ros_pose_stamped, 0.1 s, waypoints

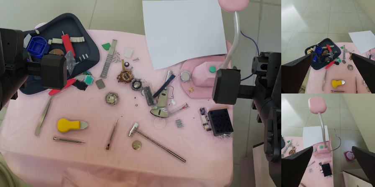R 353 -227 275, 74 2 -67, 2 -100 -1, 86. L 348 228 271, 73 -1 -68, -2 -100 0, 86. Camera 84 -25 917, 30 3 -95, 11 -99 0
right_pose: {position: {x: 0.3529, y: -0.2270, z: 0.2747}, orientation: {x: -0.914, y: -0.007, z: -0.405, w: 0.006}}
right_gripper: {position: 0.0858}
left_pose: {position: {x: 0.3482, y: 0.2279, z: 0.2714}, orientation: {x: 0.916, y: -0.008, z: 0.400, w: 0.005}}
left_gripper: {position: 0.0860}

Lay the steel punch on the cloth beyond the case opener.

left_pose: {position: {x: 0.3464, y: 0.2257, z: 0.2610}, orientation: {x: 0.922, y: -0.035, z: 0.386, w: -0.004}}
left_gripper: {position: 0.0556}
